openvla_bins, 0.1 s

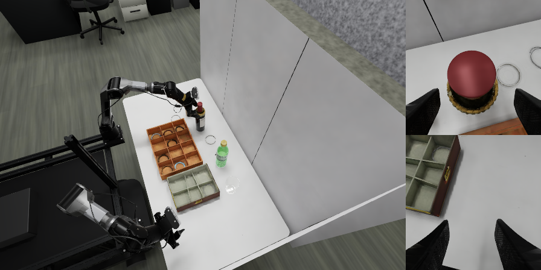R -103 366 870, 49 14 86, 59 68 -44, 50. L -36 -142 1230, 57 40 72, 12 82 -56, 82. Camera 1133, 0 -55 -83

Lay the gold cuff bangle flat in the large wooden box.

128 128 128 128 128 128 129 130 129 129 128 128 128 210
